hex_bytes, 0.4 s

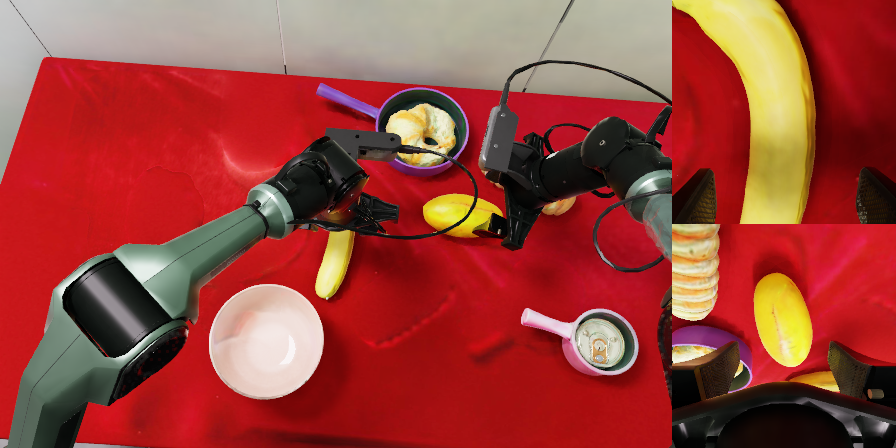R 216 765 323, -38 92 11, -29 0 -96, 81. L 5 783 298, 6 100 6, 99 -6 -13, 61. Camera 863, 0 93 36, 100 0 0

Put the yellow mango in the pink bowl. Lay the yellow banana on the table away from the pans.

7F07F09D38017FC7FB2DA81780E9B0800800800625
